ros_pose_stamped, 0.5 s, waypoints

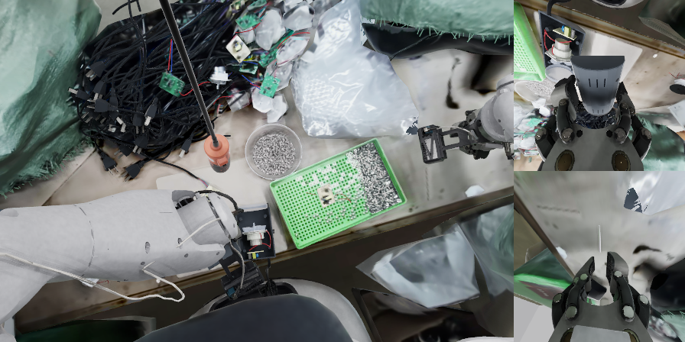R 318 -511 61, 0 0 -100, 99 -15 0, 20. L 273 31 102, 0 0 -100, -24 97 0, 68. Camera 217 -43 1054, 16 -5 -99, -28 -96 0
right_pose: {position: {x: 0.3178, y: -0.5106, z: 0.0607}, orientation: {x: -0.757, y: -0.654, z: 0.000, w: 0.001}}
right_gripper: {position: 0.0204}
left_pose: {position: {x: 0.2729, y: 0.0306, z: 0.1018}, orientation: {x: 0.122, y: -0.993, z: 0.000, w: 0.001}}
left_gripper: {position: 0.0677}

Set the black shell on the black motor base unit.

right_pose: {position: {x: 0.3181, y: -0.5104, z: 0.0606}, orientation: {x: -0.757, y: -0.653, z: 0.000, w: 0.002}}
right_gripper: {position: 0.0202}
left_pose: {position: {x: 0.2558, y: -0.0353, z: 0.1037}, orientation: {x: -0.035, y: -0.999, z: 0.002, w: 0.002}}
left_gripper: {position: 0.0263}
